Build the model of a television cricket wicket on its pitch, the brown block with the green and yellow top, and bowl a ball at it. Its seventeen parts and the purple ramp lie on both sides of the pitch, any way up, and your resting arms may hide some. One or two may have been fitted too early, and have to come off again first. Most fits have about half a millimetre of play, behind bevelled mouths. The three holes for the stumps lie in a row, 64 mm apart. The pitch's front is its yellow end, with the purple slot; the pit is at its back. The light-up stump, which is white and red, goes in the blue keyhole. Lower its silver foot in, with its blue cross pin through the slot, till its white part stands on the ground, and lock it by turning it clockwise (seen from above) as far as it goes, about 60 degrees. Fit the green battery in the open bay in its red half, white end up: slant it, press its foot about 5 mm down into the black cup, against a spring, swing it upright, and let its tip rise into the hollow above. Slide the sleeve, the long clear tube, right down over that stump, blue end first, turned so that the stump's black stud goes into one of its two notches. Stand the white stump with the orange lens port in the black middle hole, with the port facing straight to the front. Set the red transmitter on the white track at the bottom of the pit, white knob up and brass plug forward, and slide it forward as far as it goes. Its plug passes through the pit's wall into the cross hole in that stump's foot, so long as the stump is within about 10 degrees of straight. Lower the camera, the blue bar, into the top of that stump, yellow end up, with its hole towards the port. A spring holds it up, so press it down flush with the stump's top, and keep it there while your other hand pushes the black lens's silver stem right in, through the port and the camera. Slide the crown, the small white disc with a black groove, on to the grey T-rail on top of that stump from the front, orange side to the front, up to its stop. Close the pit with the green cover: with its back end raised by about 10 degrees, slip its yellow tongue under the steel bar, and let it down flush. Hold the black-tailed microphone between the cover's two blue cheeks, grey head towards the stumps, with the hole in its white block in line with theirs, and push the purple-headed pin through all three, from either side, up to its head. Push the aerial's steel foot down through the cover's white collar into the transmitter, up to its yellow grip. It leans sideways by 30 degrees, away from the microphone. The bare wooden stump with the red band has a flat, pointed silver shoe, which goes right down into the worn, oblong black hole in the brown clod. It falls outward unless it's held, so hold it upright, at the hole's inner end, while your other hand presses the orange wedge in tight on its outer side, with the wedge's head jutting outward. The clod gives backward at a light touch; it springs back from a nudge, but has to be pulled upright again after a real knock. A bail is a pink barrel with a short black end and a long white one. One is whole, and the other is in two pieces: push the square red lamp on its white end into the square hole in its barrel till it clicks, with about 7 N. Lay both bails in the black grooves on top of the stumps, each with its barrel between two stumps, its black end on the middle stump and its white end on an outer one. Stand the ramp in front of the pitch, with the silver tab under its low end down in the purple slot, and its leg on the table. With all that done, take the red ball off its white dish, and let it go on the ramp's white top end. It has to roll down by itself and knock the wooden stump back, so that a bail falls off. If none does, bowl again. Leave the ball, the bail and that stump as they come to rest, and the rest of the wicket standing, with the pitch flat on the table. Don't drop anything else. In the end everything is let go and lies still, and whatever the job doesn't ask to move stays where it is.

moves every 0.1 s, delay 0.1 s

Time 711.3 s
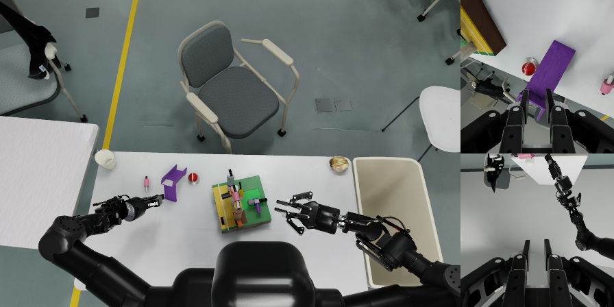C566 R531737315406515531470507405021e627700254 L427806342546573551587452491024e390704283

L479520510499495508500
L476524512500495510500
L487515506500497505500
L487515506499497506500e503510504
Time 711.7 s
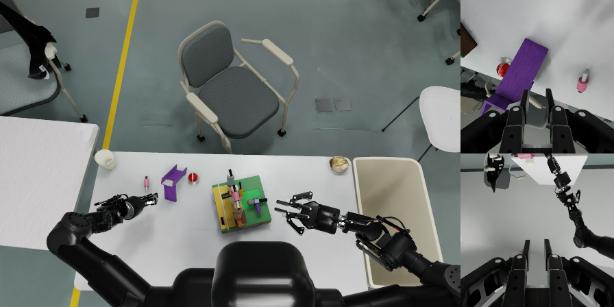C566 R531737315406515531470507405021e627700254 L419814346534578553592462496024e392708286

L481519511498495510500
L480522510498495510500
L491513506499498505500
L493511505499498506500
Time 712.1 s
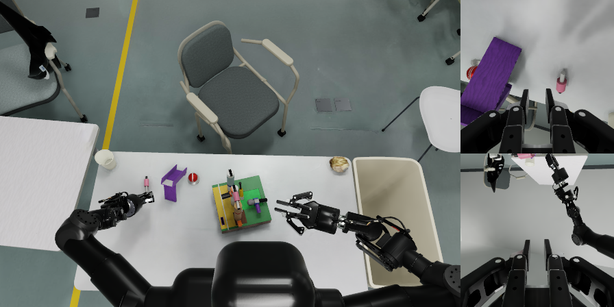C566 R531737315406515531470507405021e627700254 L411821350521582553596473502024e395712289

L490511507498497508500
L493511507498497508500
L494510505499497506500
L497507503499499504500
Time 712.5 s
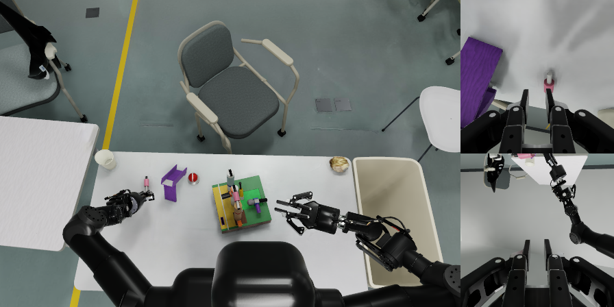C566 R531737315406515531470507405021e627700254 L407825352510585552598484507024e398715292

L497506502499499504500
L498505503499498505500
L498505503498498505500
L499505504498498505500
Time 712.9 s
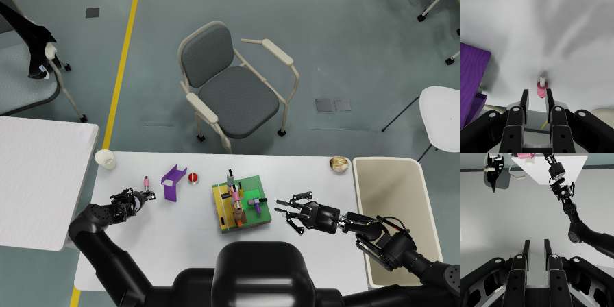C566 R531737315406515531470507405021e627700254 L405828353503586551599491510024e400716294

L498504505499498506500
L500504504499499505500
L501502503
L501500502
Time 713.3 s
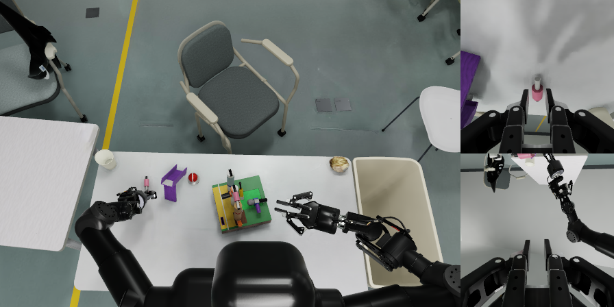C566 R531737315406515531470507405021e627700254 L404830354495587549599499512024e403718296

hold
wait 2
L499507505
L499513509
L501513506500500500500
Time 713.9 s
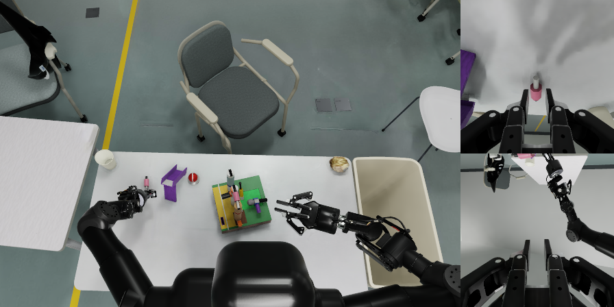C566 R531737315406515531470507405021e627700254 L403831356494587549599499513024e404720297

L502512504
L502511504
L502510503
L502508502
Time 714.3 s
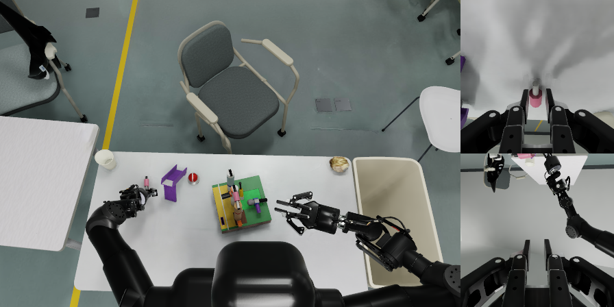C566 R531737315406515531470507405021e627700254 L403836359494587549599500513024e407725298

L502505502
L502505502
L502506502
L502507502
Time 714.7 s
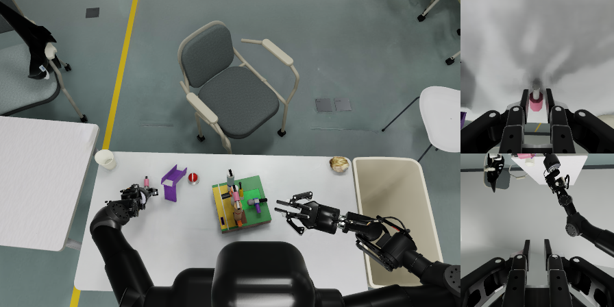C566 R531737315406515531470507405021e627700254 L403838360494587549599500513024e408728298

L502506502
L502504501500500499476
L502502500500500499476
L501501499500500500488
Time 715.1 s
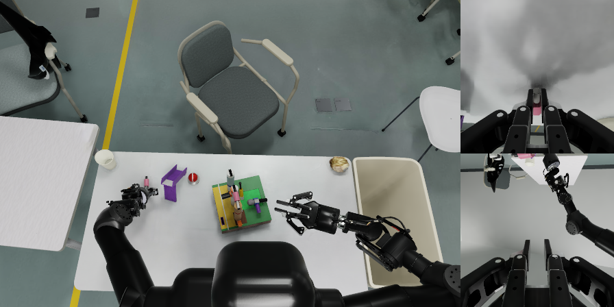C566 R531737315406515531470507405021e627700254 L403839360494587549599499512008e409730298

L501501499500500500492
L501501499500500500492
L501501499500500500492
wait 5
R490507500503497495510 L501488499
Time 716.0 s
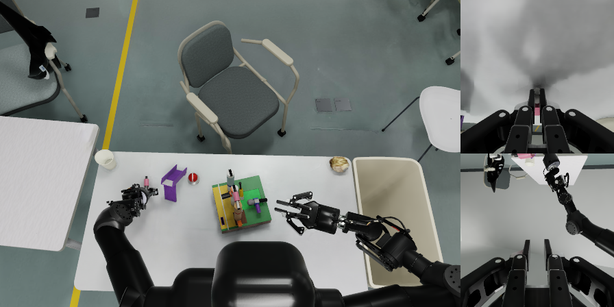C566 R531737315406515531470507405021e626700255 L403839361494587550599500513008e409729298

R479515500506494489510 L501475499
R471516500507492487506 L496462504499505498492
R469515499507492487500 L494457505497511497492
R480507499505495493500 L493470505498507499492
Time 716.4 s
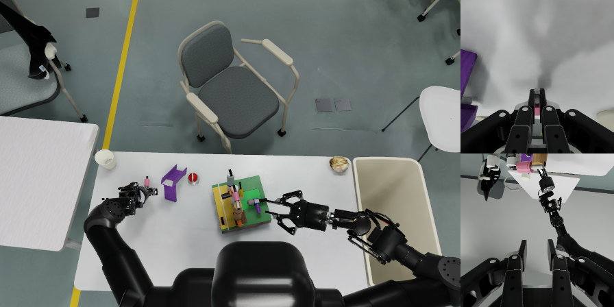C566 R522745316408531525481521404030e625704261 L405829358501589545600497504008e405719298

R485505498503495495500 L495471504499506499492
R485511500504495492500 L498467497496510498492
R481512500505494491500 L495459499497510497492
R487507499503497495500 L496471503499505498492
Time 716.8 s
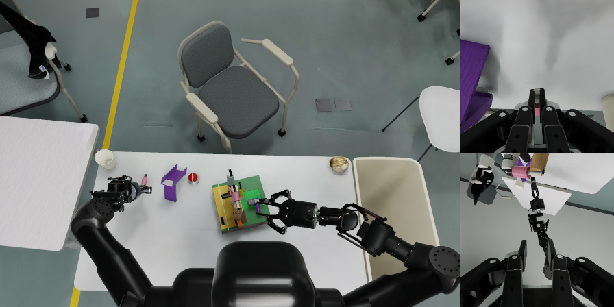C566 R516748316410537521489527404030e622706267 L404819357508591540600495493008e402710296

R486507499503497495500 L498473499499506498492
R483512499503495491500 L503469492496510498492
R479512499504494491500 L501462493496511497492
R479512500505494491500 L506462492497511497492
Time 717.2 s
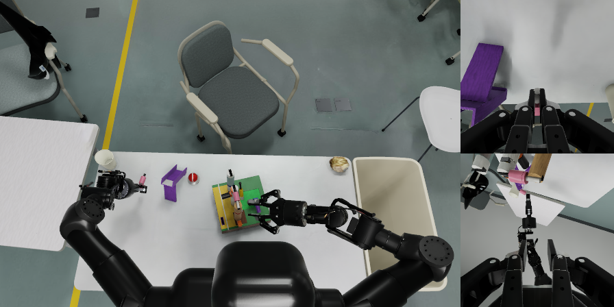C566 R509752316414547518499534406030e617709276 L405806353517593531597490478008e400700293

R478513500505494491500 L507464489497510497492
R478513500505494491500 L510464487497511496492
R486508499502497495500 L504476495499506498492
R485509499502497495500e484492517 L509480493498506498492
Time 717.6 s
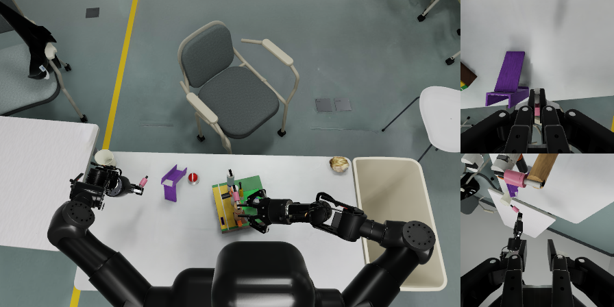C566 R502757316418555515509539408030e611710284 L408796348524594524593485467008e398693289

R481514500504496492500e477490523 L516479483496510498492
R477514500506494491500 L520474482497511497492e493487485
R485509499503496494500 L513482491499506497492e493494488
R486509499502496494500 L515487490499506497492
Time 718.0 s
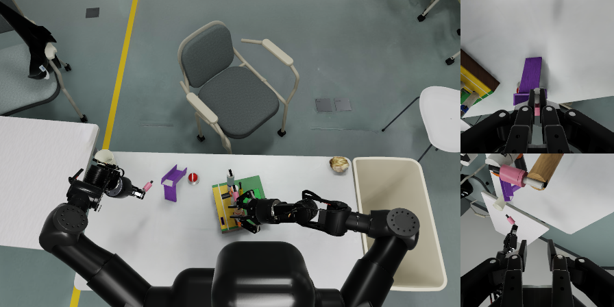C566 R496761316423562514518542411030e602707292 L414789341529595515588481456008e397688286

R484513500504495492500e473487517 L522488483497509498492
R480514499505494491500e467484519 L528485481497510497492
R486508500504496494500 L518489488498507498492
R489509500503497494500 L520493490499506498492
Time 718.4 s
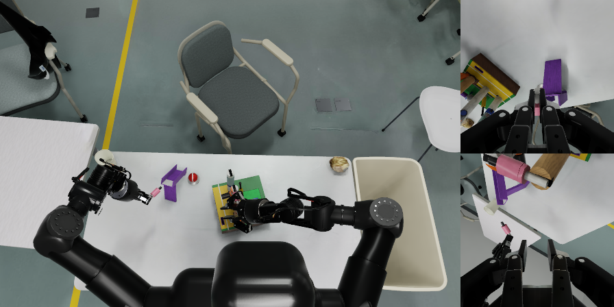C566 R489766316429570513528545415030e592703298 L424784334534594507580475446008e397685283

R489513501503497492500 L527495486498507499492e499499498
R486513500504495492500e469484510 L533494484498509498492e500499499
R490510500503496495500e476482507 L521496489499506498492
R495503501502498498500 L521498491499505499492
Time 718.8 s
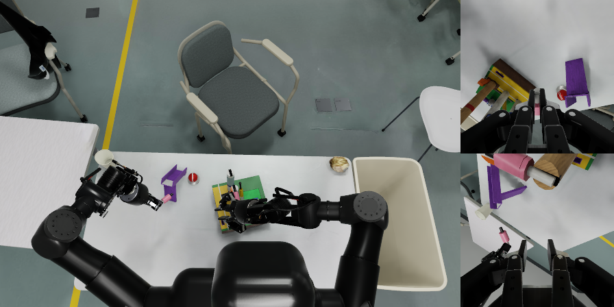C566 R485771317436575513537546419030e584700301 L434783327536593501574472439008e397684284

L529497491499506499492
L535498488499508499492
L524498492500505499492
Re495490500 L524498493500505499492
